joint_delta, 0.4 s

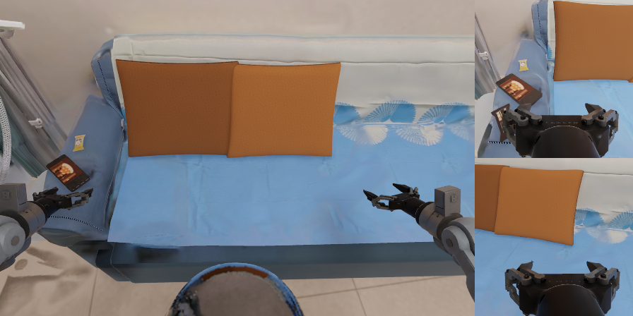R joints 15 -24 -52 118 85 -31 -12, 443 -452 292, 79 19 -59, 24 -97 0, 101. L joints 28 39 21 -124 -114 18 -1, 427 469 309, 77 0 -64, 0 -100 0, 102. Camera 2 4 1020, 61 -2 -79, -1 -100 2

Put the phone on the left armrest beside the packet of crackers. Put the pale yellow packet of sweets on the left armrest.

done
